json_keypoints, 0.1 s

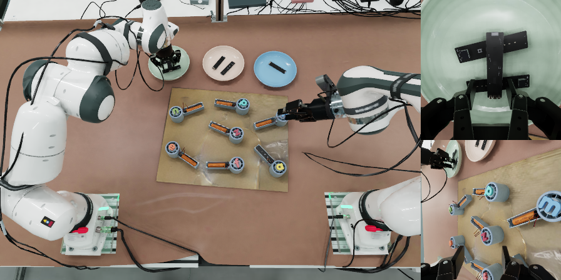R 327 -224 194, 17 73 -66, -8 -66 -75, 54. L 668 248 25, -1 1 -100, 19 -98 -1, 46. Camera -68 26 1037, 34 2 -94, -1 -100 -3
{"right": {"points": [305.9, -311.3, 273.5, 329.6, -199.7, 221.3, 323.9, -248.3, 166.4]}, "left": {"points": [669.8, 246.8, 144.6, 674.7, 215.4, 24.2, 662.1, 280.1, 24.9]}}

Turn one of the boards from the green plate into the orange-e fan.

{"right": {"points": [305.7, -311.1, 273.5, 329.5, -199.4, 221.4, 323.7, -248.2, 166.3]}, "left": {"points": [675.4, 245.0, 139.8, 681.1, 215.4, 19.6, 669.0, 276.0, 20.0]}}
